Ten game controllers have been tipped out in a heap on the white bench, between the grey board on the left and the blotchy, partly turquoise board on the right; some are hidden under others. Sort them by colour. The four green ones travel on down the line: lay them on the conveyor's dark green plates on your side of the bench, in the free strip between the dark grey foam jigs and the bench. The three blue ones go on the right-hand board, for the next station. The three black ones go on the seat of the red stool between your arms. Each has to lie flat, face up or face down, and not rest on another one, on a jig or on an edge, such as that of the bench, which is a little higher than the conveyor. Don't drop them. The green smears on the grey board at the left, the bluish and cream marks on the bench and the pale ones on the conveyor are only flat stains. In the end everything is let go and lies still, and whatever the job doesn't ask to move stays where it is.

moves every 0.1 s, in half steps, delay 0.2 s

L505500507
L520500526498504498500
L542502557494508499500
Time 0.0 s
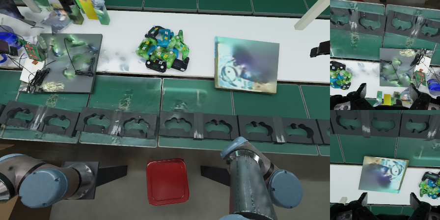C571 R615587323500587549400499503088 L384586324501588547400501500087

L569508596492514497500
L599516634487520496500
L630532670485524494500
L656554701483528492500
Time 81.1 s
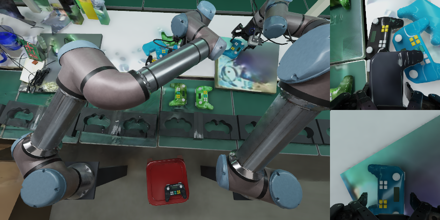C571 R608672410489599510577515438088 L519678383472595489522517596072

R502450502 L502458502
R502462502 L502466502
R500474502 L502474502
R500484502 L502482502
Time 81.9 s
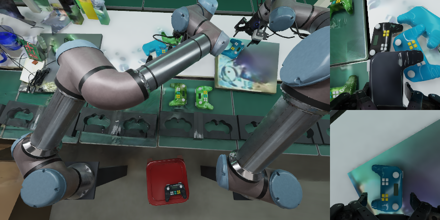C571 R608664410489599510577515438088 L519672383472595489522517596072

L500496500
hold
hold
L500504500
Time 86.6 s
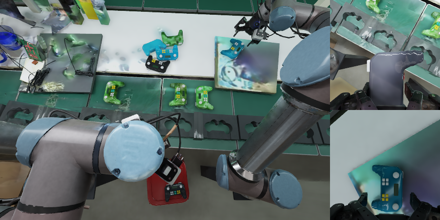C571 R608664410489599511577515438088 L484629256494600503592505539072

hold
L504502499
L514512496
L529530490500502500490
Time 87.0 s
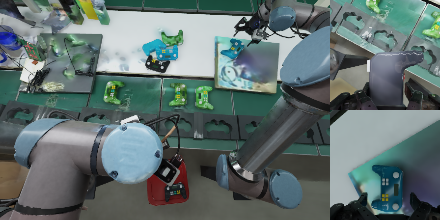C571 R608664410489599511577515438088 L483629256494600504592504539072

L548552483498504500490
L567576475498506500490
L582600465498508498490
L593624457498508498490
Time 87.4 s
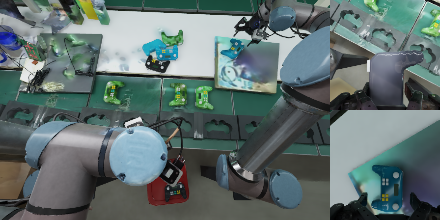C571 R608664410489599511577515438088 L486632255494600504592504538072

L600648448498510498490
L601670442498510498490
L596690437498510498490
L588708432498512498490
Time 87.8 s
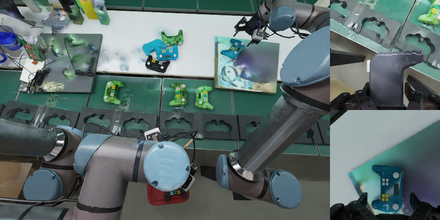C571 R608664410489599511577515438088 L497646250495600503594504535072

L575722429498512498490
L559734428498514498490
L539740428498514498490
L519744429498514498490
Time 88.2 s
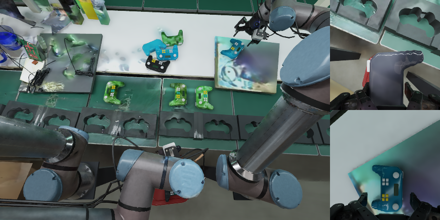C571 R608664410489599511577515438088 L508670242496600502595503530072

L497742434498514498490
L476736441498514498490
L457726447498514498490
L440712456498514498490
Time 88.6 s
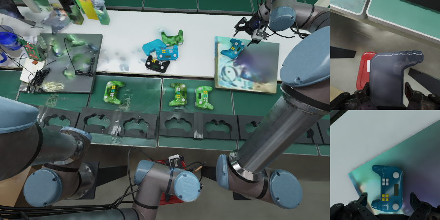C571 R608664410489599511577515438088 L512699233497600502597502525072

L427698463498514498490
L415680471498514498490
L408662478498514498490
L403642485498512498490
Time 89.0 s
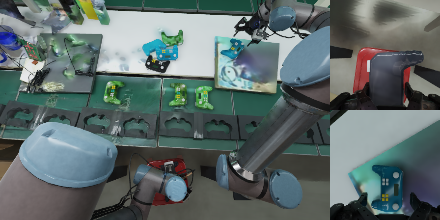C571 R608664410489599511577515438088 L506725227498600501598501519072

L404622493498512498490
L407602496498510498490
L413586501498510498490
L422568502498508498490
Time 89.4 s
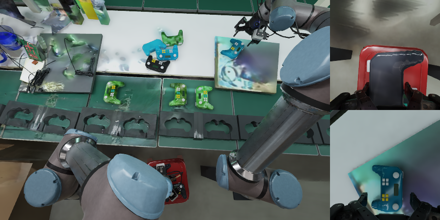C571 R608664410489599511577515438088 L495742225499600500599501513072

L432554505498506500490
L444542505
L460530505
L474520503
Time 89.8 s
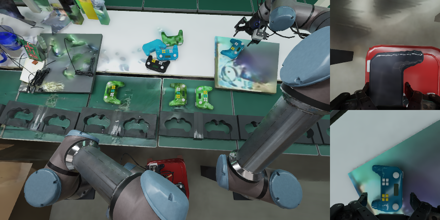C571 R608664410489599511577515438088 L486751225500600500600500510072

L484512502
L490506501
L494504501
L496502501
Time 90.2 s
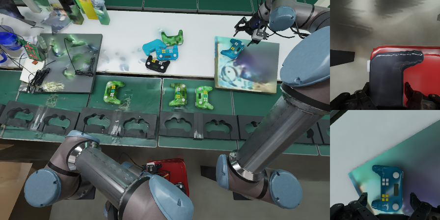C571 R608664410489599511577515438088 L482754226500600499600500509072

hold
hold
hold
hold
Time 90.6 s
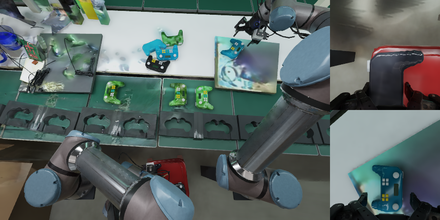C571 R608663410489599511577515438088 L481754226500600499600500509072

R494500501
R476502505502506502500
R449504509503512506500
R413506514503520510500
R377512514502526516500
R343514517503534520500
R312516515501538526500
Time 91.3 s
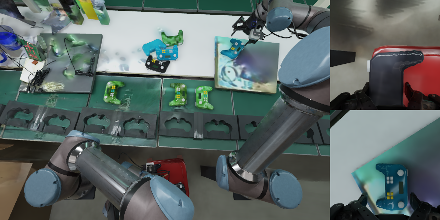C571 R603664411488599512574517435088 L481754226499600499600501509072

R287520508498544531500
R268520501496546533500
R255520490493550535500
R247518479489550538500
